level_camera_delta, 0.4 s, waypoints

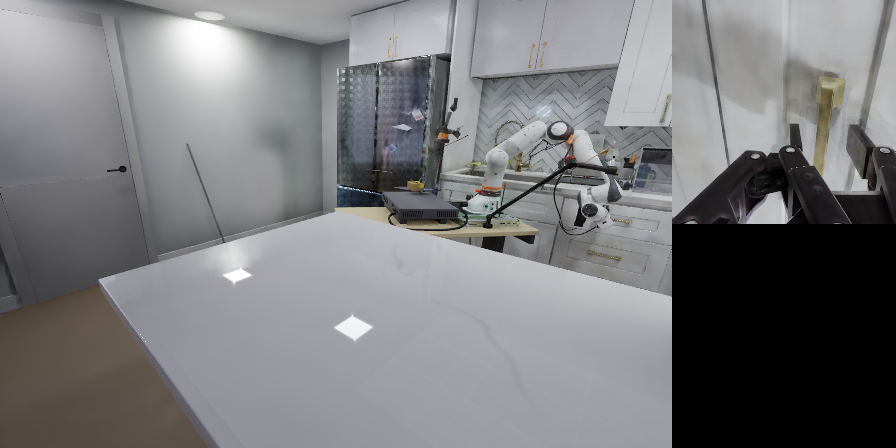R 1592 550 1795, 77 31 55, 22 -95 23, 38. Camera 404, 0 31 95, 100 0 0

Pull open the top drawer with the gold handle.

R501502499500499500462
